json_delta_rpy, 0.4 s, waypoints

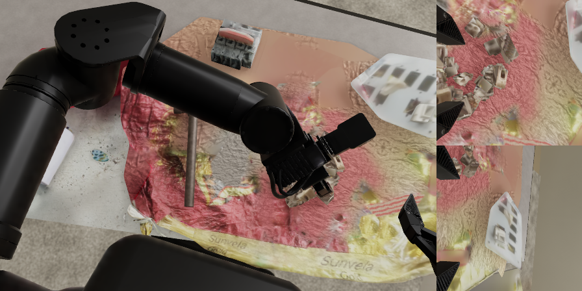R 380 -342 186, 80 20 -57, 25 -97 1, 103. L 378 -137 68, 25 -28 -93, -66 -75 5, 78. Camera 150 -1 859, 24 10 -97, 37 -93 0

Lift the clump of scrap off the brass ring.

{"left": {"position": {"x": -1.8, "y": -3.3, "z": -0.7}, "rotation": {"roll": 0.3, "pitch": 0.1, "yaw": 0.2}, "grip": 0.73}}
